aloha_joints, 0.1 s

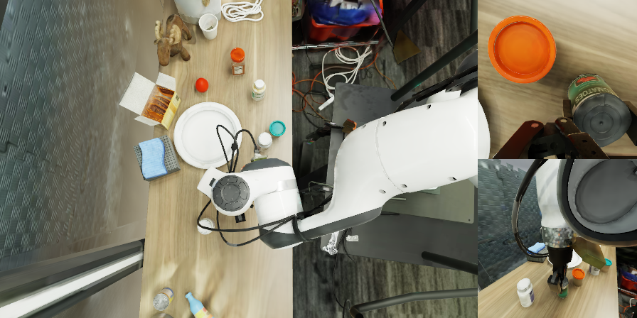R joints 36 17 -11 -128 3 143 -2, 496 219 49, -1 -3 -100, -41 91 -2, 43. Camera 473 254 932, 4 -17 -99, -98 -18 -1
[0.622, 0.289, -0.201, -2.234, 0.050, 2.495, -0.041, 0.52]

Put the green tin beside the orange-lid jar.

[0.615, 0.282, -0.189, -2.260, 0.081, 2.540, -0.054, 0.04]
